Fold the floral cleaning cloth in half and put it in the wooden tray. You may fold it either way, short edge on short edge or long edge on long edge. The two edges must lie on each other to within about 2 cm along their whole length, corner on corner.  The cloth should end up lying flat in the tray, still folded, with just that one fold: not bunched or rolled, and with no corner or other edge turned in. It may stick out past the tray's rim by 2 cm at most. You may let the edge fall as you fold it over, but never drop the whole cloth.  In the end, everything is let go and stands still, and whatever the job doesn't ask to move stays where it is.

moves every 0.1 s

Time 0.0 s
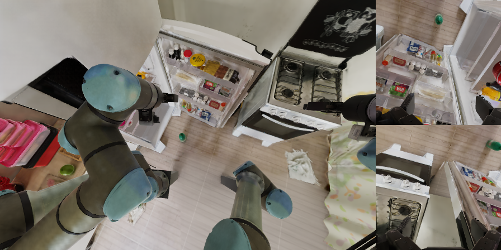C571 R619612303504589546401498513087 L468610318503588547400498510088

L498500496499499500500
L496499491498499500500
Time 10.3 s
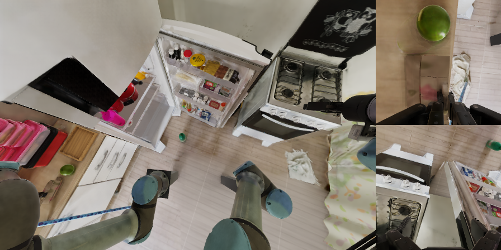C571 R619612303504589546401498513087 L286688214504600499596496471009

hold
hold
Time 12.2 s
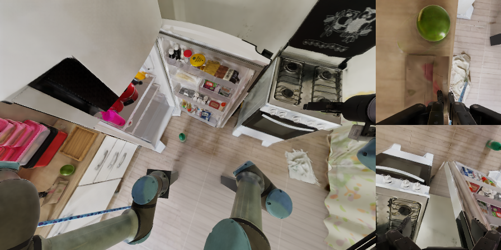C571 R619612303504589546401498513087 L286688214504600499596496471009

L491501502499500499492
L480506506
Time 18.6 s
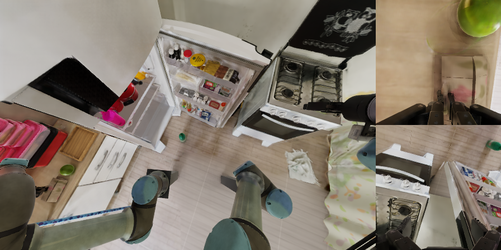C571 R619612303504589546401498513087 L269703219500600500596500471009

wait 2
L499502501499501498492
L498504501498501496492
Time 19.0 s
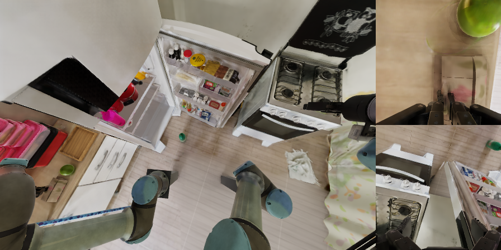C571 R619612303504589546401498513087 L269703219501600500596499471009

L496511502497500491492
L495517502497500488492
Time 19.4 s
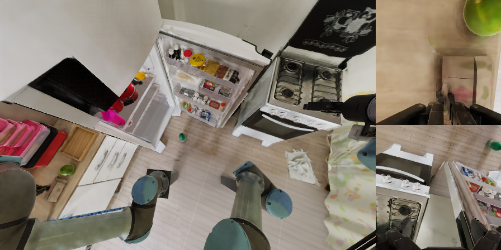C571 R619612303504589546401498513087 L267707220513599496595486471009

L498508501499500497522
L499508501499500499522
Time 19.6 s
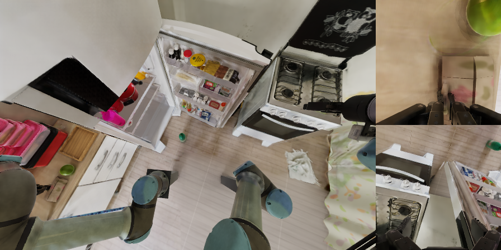C571 R619612303504589546401498513087 L267708220515599496595485471014

L499508501500500500522
L498508501500500500512
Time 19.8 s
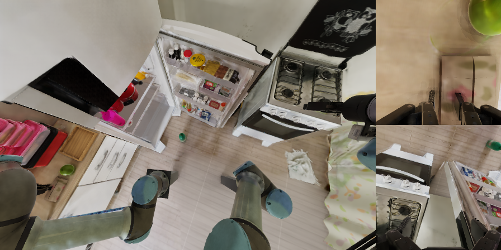C571 R619612303504589546401498513087 L266709220514599495595485471031

L499509500
L499508500
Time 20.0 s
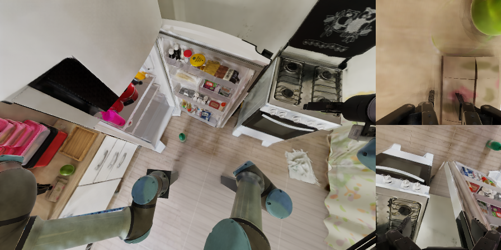C571 R619612303504589546401498513087 L266710220514599496595485471032

L500506499
L501506499
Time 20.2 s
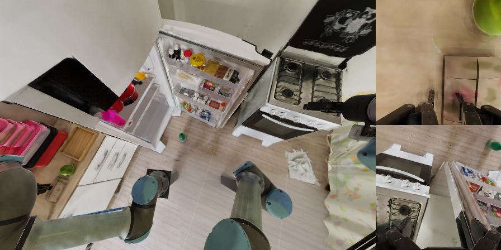C571 R619612303504589546401498513087 L265710220514599496595485471032

L502505499
L502505499
L503505499
L503505499
L503505499
L503505499
L503505499
L503505499
L503505499
L503505499
L503505499
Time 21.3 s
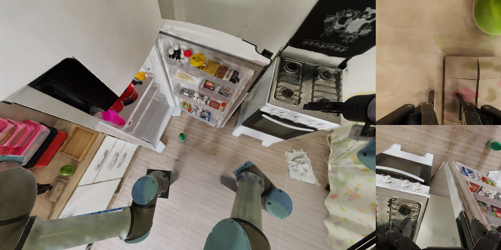C571 R619612303504589546401498513087 L265710220514599496595486471032

L502505499500500499488
L501505500500500499488
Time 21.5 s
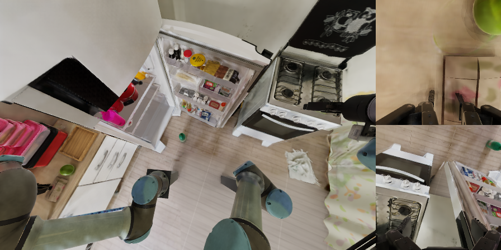C571 R619612303504589546401498513087 L265710220514599496595485471026

L502505500500500499469
L502503500500500499480
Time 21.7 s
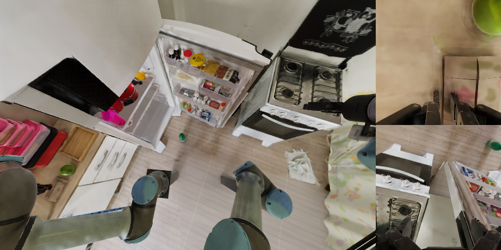C571 R619612303504589546401498513087 L266710220514599496595485471019

L501502500500500499481
L501502500500500499492
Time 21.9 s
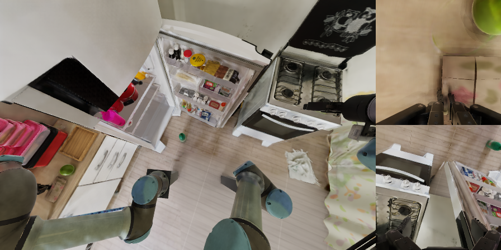C571 R619612303504589546401498513087 L266711220515599496594485471009

L500502500500500499492
L500502500500500500492
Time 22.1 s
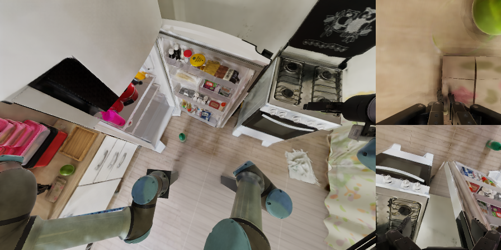C571 R619612303504589546401498513087 L266711220515599496594484471009

L501502500
L501502500
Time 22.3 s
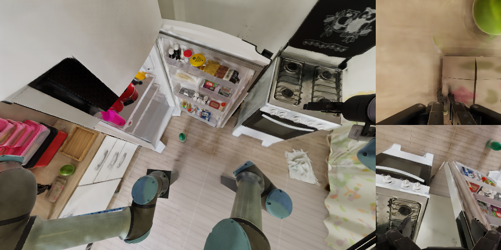C571 R619612303504589546401498513087 L265711220515599496595485471009

hold
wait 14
L502498499500500501492
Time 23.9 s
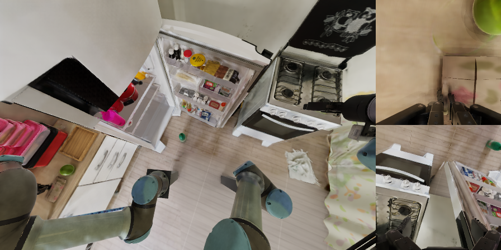C571 R619612303504589546401498513087 L265711220514599496595485471009

L503494499500500502492
L506486498501500505492
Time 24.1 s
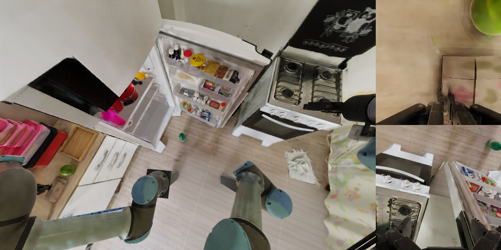C571 R619612303504589546401498513087 L266710220513599496595486471009

L506479498502500507492
L506479498502500507492
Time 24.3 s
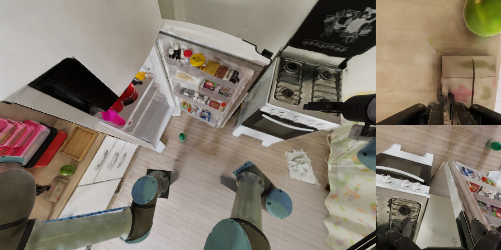C571 R619612303504589546401498513087 L267706220508600497595491471009

L504484499502500505492
L502493499
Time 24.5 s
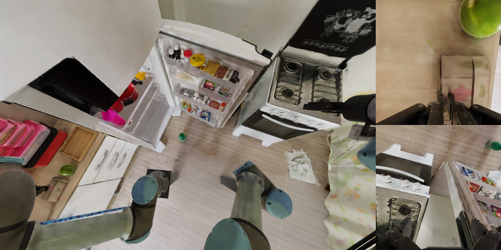C571 R619612303504589546401498513087 L268704220506600498595494471009

L501497500
hold
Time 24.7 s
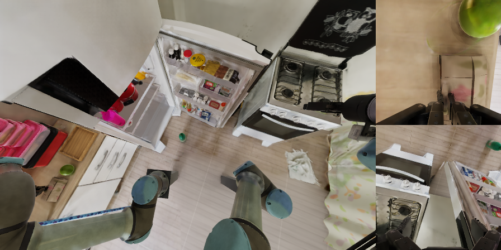C571 R619612303504589546401498513087 L268703219505600499595495471009

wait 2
L500498500
L500497500
L503489499
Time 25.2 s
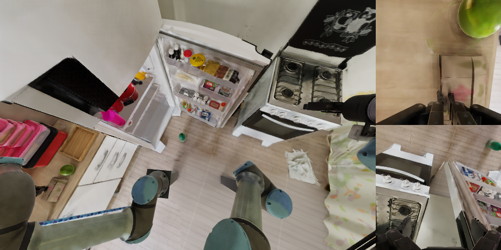C571 R619612303504589546401498513087 L268703219505600499595494471009

L506482499
L510465501500505501492
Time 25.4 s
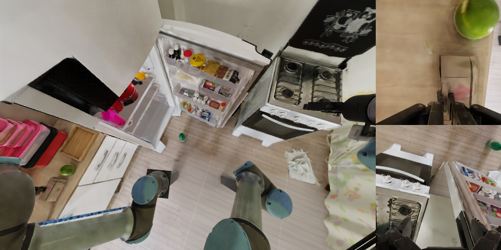C571 R619612303504589546401498513087 L270699219505600499595495470009

L513456503501509502492
L514442510502519504492
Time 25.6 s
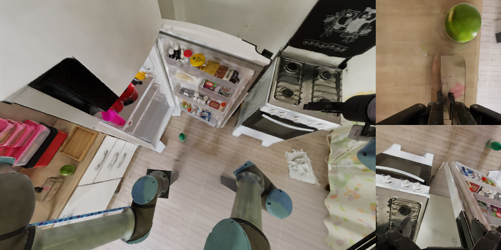C571 R619612303504589546401498513087 L272690220504600499593496464009

L513437515503524505492
L512439527503533505492
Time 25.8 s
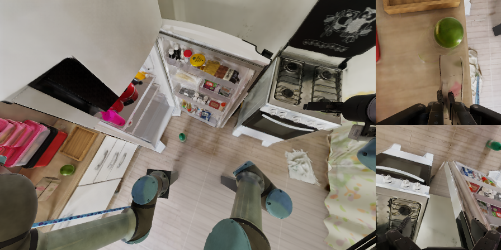C571 R619612303504589546401498513087 L274679223500600501586500449009

L510446534503537505492
L509460546504541504492
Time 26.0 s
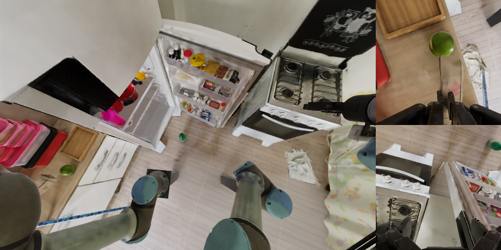C571 R619612303504589546401498513087 L276670229498600503571503430009

L508470551504541504492
L508484558503541502492
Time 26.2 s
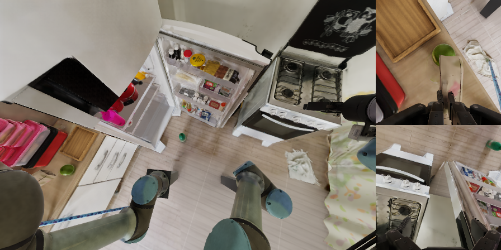C571 R619612303504589546401498513087 L278665239497600506551507414009

L508490561502541502492
L510500563502541501492
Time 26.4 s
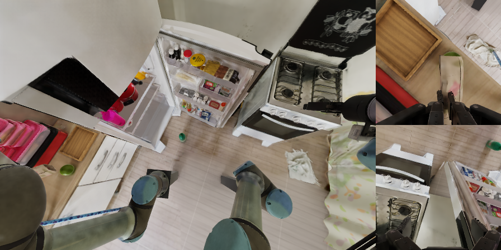C571 R619612303504589546401498513087 L280663250498600508527508404009

L511506562503540501492
L513516558503537500492
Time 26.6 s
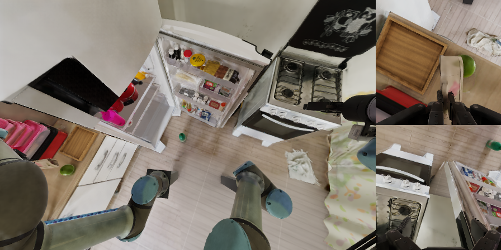C571 R619612303504589546401498513087 L282664261500599510503510401009

L514523555503534499491
L513526545502527499492
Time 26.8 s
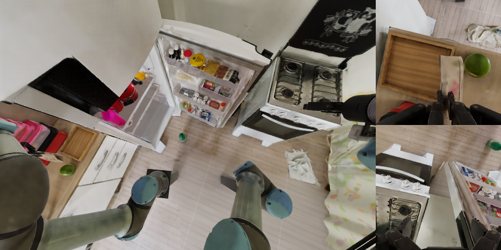C571 R619612303504589546401498513087 L284668270502599512482512402009

L511525537502522500491
L508519522501514500491
